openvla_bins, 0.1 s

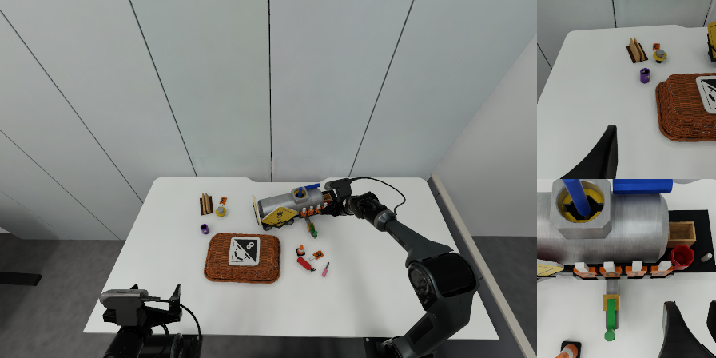R 243 100 899, -12 12 98, 97 -21 15, 25. L -278 276 612, -2 -34 94, 100 1 2, 100. Camera 955, -2 -63 -77

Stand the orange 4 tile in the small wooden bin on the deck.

128 129 131 128 128 128 61 128 128 128 128 128 128 255
